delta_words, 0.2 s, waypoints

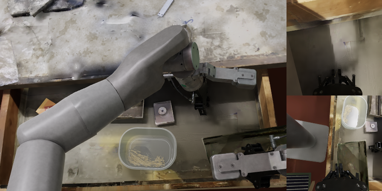R 106 708 110, -43 90 6, -9 -11 99, 2. L 46 834 318, 26 96 -4, -13 -1 -99, 10. Camera 845, -15 91 38, 99 16 0

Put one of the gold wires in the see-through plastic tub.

R right 0 tipaway 0 close 2 L left 1 down 6 near 1 tipaway 0 close 10
